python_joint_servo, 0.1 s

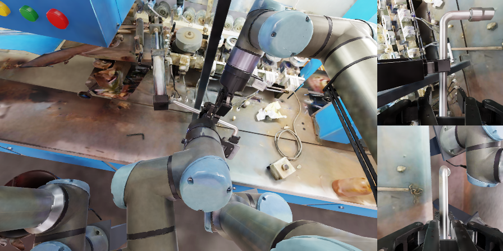R joints 76 -101 104 -64 -78 -82, 307 -183 296, -43 32 -85, -79 31 52, 15. L joints -2 -103 124 -131 -43 220, 312 -134 315, 72 -26 -64, -51 43 -75, 45. Camera 70 1 768, 42 -18 -89, -19 -98 10
right.servo_j([1.335, -1.758, 1.816, -1.121, -1.361, -1.430])
right.gripper.move(0.015)
left.servo_j([-0.041, -1.797, 2.162, -2.291, -0.750, 3.847])
left.gripper.move(0.045)

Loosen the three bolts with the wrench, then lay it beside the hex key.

right.gripper.move(0.000)
left.servo_j([-0.108, -1.868, 2.137, -2.128, -0.728, 3.753])
